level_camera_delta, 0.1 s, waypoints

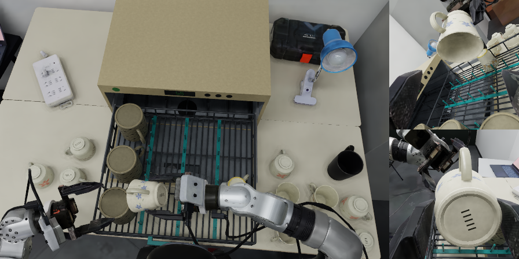R -84 645 135, -99 15 6, 6 -3 100, 59. L -186 662 121, 98 -2 22, 18 66 -73, 77. Camera 958, 0 92 40, 100 0 0

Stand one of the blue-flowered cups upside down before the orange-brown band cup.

R520506498500494486481 L486498496500499500499
